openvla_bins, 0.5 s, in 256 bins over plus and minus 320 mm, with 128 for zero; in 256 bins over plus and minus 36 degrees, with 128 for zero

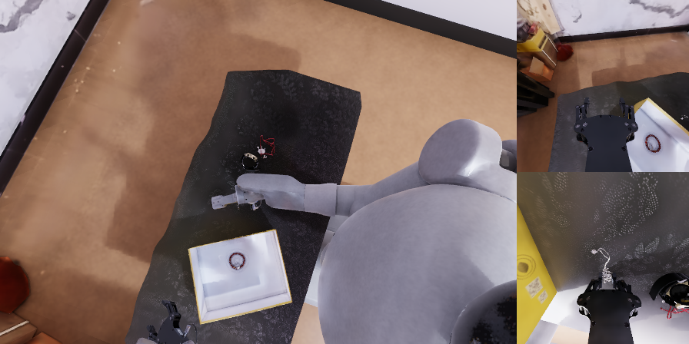R -26 107 1007, -1 18 98, -19 -97 18, 21. L -287 418 729, -71 -27 65, 48 -86 18, 69. Camera 1021, 0 -18 -98

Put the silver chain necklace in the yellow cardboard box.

128 127 121 125 119 121 0 128 128 128 128 128 128 255
